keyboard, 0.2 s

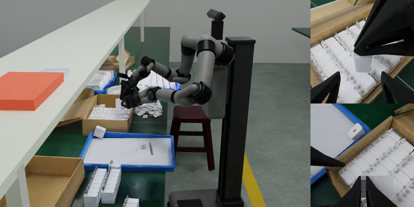R -181 646 1857, -51 68 -53, -72 0 70, 6. L -154 664 1827, -65 43 63, 69 0 72, 54. Camera 835, 0 34 94, 100 0 0

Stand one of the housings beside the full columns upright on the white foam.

R> d1 s1 x6
